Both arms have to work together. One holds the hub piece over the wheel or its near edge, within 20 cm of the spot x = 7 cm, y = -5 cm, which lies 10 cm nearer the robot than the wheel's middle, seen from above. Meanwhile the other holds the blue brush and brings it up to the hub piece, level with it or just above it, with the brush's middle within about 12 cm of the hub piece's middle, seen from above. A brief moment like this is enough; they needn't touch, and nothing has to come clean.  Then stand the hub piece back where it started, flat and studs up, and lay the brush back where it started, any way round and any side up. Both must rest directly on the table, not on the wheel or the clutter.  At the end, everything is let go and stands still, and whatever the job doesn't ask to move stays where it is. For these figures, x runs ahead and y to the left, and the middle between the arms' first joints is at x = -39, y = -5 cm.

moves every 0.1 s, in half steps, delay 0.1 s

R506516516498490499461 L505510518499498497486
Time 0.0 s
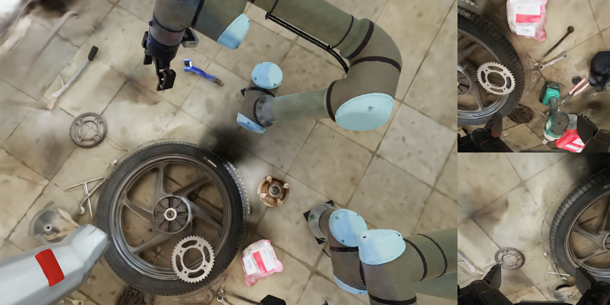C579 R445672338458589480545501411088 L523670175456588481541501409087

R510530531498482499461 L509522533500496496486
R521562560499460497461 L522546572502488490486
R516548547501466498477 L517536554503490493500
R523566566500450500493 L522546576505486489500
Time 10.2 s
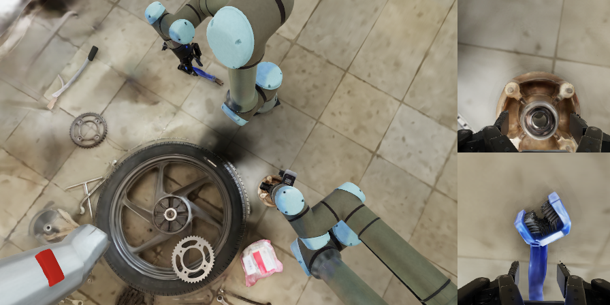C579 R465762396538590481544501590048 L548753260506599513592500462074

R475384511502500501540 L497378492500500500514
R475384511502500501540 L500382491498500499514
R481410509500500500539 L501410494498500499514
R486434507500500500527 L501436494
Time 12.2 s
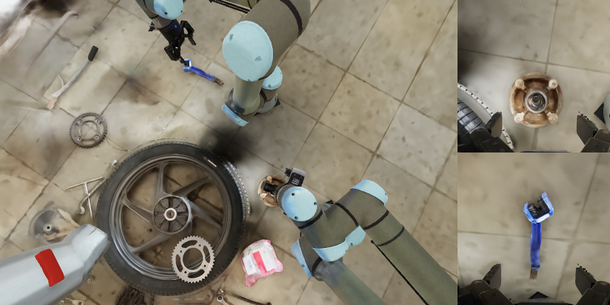C579 R461738398538591481544500590088 L547728258506599513592500462087

done
